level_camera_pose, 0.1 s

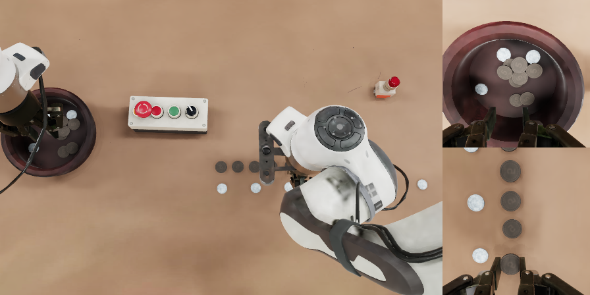R 181 856 119, 1 100 0, -2 0 100, 28. L -360 789 176, 1 98 -20, 98 3 20, 38. Camera 892, 2 98 18, 100 -2 0
R545714280501600500498500600028 L410697294501598480598503520038

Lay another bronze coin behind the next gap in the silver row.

R545717280501600500498500600000 L414700292500599484591507541038
